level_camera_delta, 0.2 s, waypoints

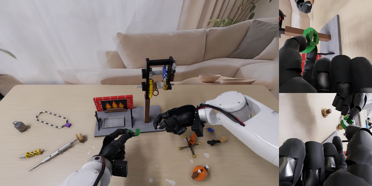R 62 463 280, -95 -11 -30, 24 -87 -44, 19, tips -7 -137 198, 10 -161 199, -4 -123 119, -5 -129 104, 21 -117 97. L -38 473 267, 67 -23 70, -22 85 48, 9, tips -8 150 199, 9 159 186, -4 127 108, 4 136 94, 15 128 80. Camera 622, -1 72 70, 100 1 0

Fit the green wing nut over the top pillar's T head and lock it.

R482503510509475486503t500500500i500500500r500500500l500500500 L500500500500500500491t500500500i500500500
